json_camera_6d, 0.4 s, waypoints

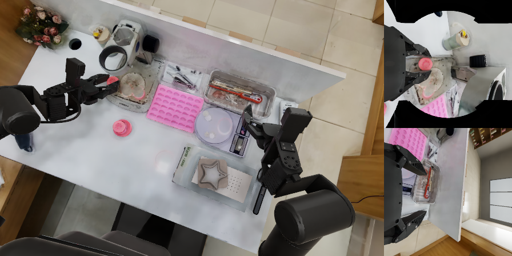R 236 -64 615, 13 -68 72, 99 16 -2, 108. L -309 -183 777, 37 -47 80, 85 51 -9, 44. Camera 780, 0 -17 -99
{"right": {"position": [0.236, -0.064, 0.615], "rotation": [0.103, -0.716, -0.691, 0.986, 0.163, -0.022], "gripper": 0.108}, "left": {"position": [-0.309, -0.183, 0.777], "rotation": [0.363, -0.718, -0.594, 0.854, 0.511, -0.095], "gripper": 0.044}}

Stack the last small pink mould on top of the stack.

{"right": {"position": [0.236, -0.064, 0.615], "rotation": [0.103, -0.716, -0.691, 0.986, 0.163, -0.022], "gripper": 0.108}, "left": {"position": [-0.322, -0.172, 0.730], "rotation": [0.369, -0.711, -0.599, 0.852, 0.516, -0.088], "gripper": 0.036}}
